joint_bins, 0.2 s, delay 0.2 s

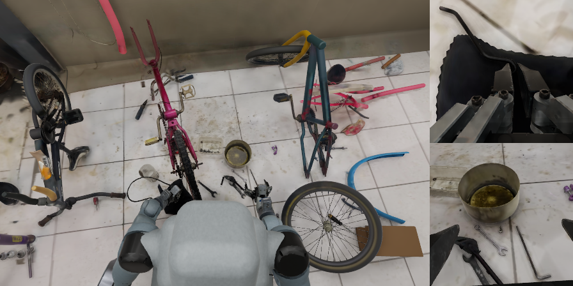R joints -114 72 28 122 12 -14 4, 296 -217 226, 79 10 -60, 13 -99 0, 101. L joints 92 -64 -23 -88 6 12 28, 268 208 22, 44 -39 -81, -66 -75 0, 8. Camera 63 -2 1463, 34 0 -94, 2 -100 0

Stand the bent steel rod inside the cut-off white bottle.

128 128 128 128 128 128 128 255 130 129 127 124 127 131 129 0
